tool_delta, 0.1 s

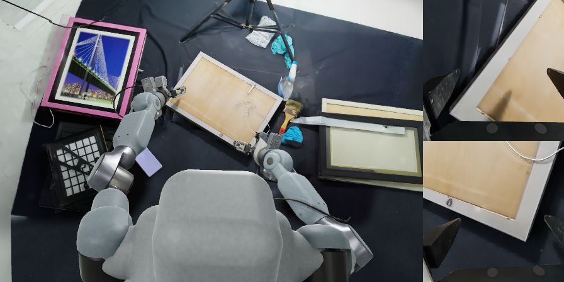R 158 1435 418, -29 84 45, 90 41 -18, 101. L -136 1433 667, 28 78 57, 92 -38 7, 101. Camera 1490, 1 96 29, 100 -1 0

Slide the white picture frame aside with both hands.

R496500512499499499500 L486498507501499499500
